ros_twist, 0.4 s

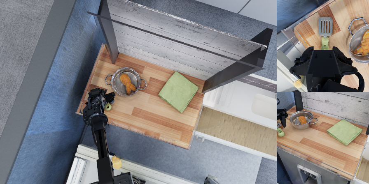R 235 171 48, -4 -2 -100, 87 -49 -2, 43. Camera 224 48 898, 11 3 -99, 33 -94 0

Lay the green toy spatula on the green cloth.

twist: {linear: {x: 0.000, y: -0.002, z: 0.001}, angular: {x: -0.02, y: -0.01, z: -0.03}}
gripper: {position: 0.042}
